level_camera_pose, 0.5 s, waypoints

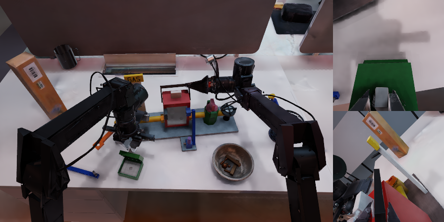R 57 522 539, -100 3 8, 8 70 71, 12. L -140 623 353, -3 99 -13, 96 0 -27, 12. Camera 707, -3 77 63, 100 4 0
R514630385400503508508570571012 L465656338497599487596500473012

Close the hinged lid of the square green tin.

R515627378400494507506514599005 L464656332510592537597499475005
